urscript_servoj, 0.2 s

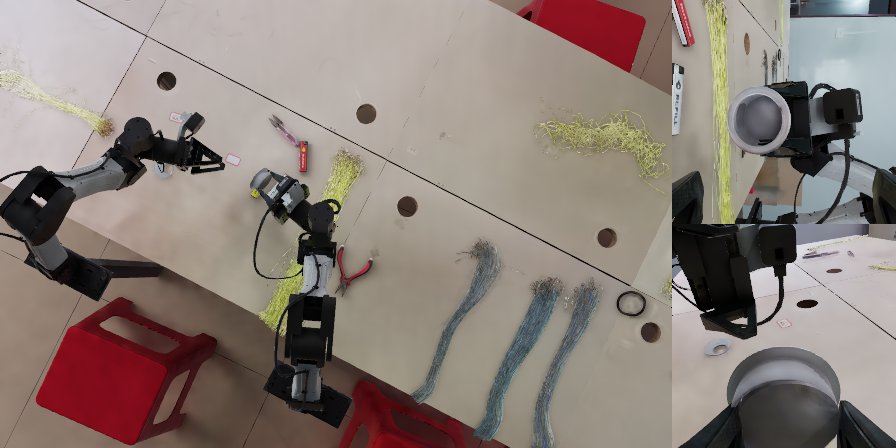R joints 23 123 62 48 -54 -5, 410 -19 117, 21 97 -14, 97 -23 -11, 47. L joints -12 112 50 49 61 -79, 399 103 147, 28 -96 -11, 4 -10 99, 85. Camera 290 -242 1523, 8 2 -100, 46 -89 2
servoj([0.3950, 2.1490, 1.0768, 0.8333, -0.9415, -0.0826]) # right
rq_move(132) # right
servoj([-0.2116, 1.9552, 0.8782, 0.8546, 1.0669, -1.3852]) # left
rq_move(35) # left

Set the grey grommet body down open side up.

servoj([0.4178, 2.1919, 1.1408, 0.9714, -0.9572, -0.0346]) # right
rq_move(247) # right
servoj([-0.2309, 2.0252, 0.8845, 1.0478, 1.0806, -1.4940]) # left
rq_move(37) # left
